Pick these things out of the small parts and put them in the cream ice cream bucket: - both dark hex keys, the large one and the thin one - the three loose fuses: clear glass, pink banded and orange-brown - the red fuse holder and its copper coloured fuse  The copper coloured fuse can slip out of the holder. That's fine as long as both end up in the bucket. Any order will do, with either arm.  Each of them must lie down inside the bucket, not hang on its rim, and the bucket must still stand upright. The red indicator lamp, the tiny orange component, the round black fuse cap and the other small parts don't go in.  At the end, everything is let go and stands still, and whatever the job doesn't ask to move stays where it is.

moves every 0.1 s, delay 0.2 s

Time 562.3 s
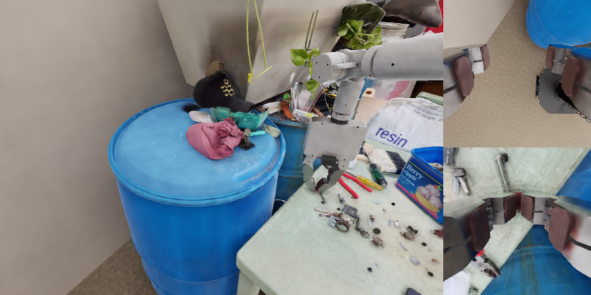C534 R586644388501600501404500528020e601514310 L370579300502596529600498500102e313530246 E500534

R500483501
R500490500
R500497500
hold
hold
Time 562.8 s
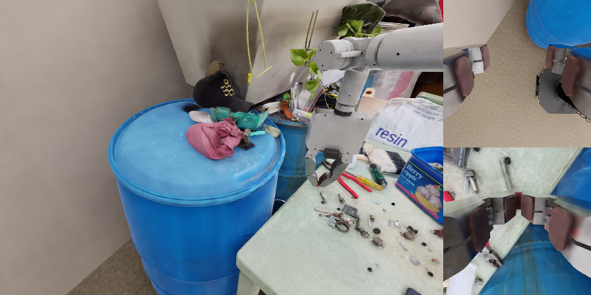C534 R586638388500600501404500529020e601512309 L370579300502596529600498500102e313530246 E500534

hold
R500491500
R500482500
R510474490500492500500
R521470477500484500500
R526467473500482500500
R527466473500481500500
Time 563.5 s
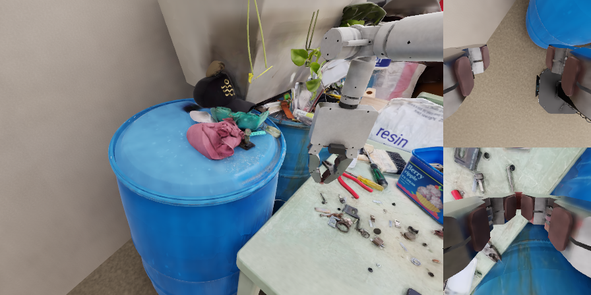C534 R587632386500600501403500523020e602509307 L370579300502596529600498500102e313530246 E500534

R526467473500483500500
R526467473500486501500
R526468473500493501500
R526468473
R526468472
